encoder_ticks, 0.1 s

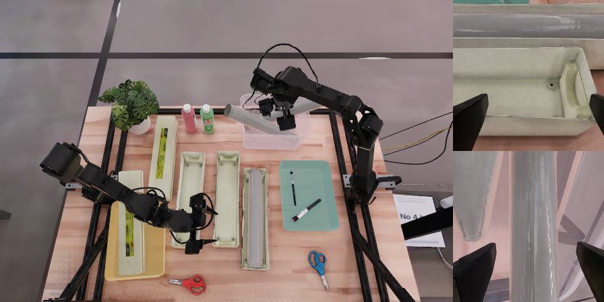R joints -37 114 103 -78 21 -45, 281 -192 154, 31 -19 -93, 95 16 28, 62. L joints -23 95 42 15 -17 -13, -125 57 84, -3 -81 -59, -100 4 0, 80. Camera -301 16 1025, 43 0 -90, 0 -100 0
1631,3342,3225,1161,2287,1532,62,1786,3131,2522,2216,1853,1902,80

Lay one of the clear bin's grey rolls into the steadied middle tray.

1617,3347,3174,1214,2288,1523,63,1782,3147,2513,2240,1846,1896,80
